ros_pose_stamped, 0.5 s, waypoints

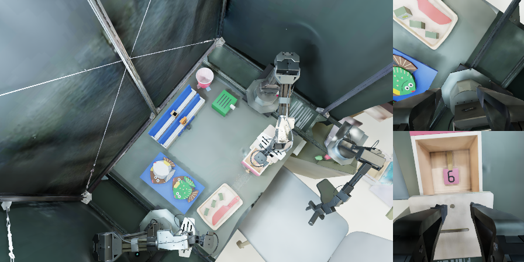R -173 -184 147, 4 11 -99, 99 -12 3, 31. L -103 365 234, 0 0 -100, -50 86 1, 52. Camera -40 195 1511, 14 -17 -97, -78 -62 -1
right_pose: {position: {x: -0.1728, y: -0.1837, z: 0.1465}, orientation: {x: -0.747, y: -0.663, z: -0.051, w: 0.026}}
right_gripper: {position: 0.0305}
left_pose: {position: {x: -0.1034, y: 0.3646, z: 0.2343}, orientation: {x: 0.261, y: -0.965, z: -0.002, w: 0.002}}
left_gripper: {position: 0.0520}

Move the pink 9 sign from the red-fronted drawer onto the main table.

right_pose: {position: {x: -0.1847, y: -0.1790, z: 0.1461}, orientation: {x: -0.728, y: -0.684, z: -0.027, w: 0.037}}
left_pose: {position: {x: -0.1035, y: 0.3646, z: 0.2344}, orientation: {x: 0.265, y: -0.964, z: -0.004, w: 0.002}}
left_gripper: {position: 0.0523}
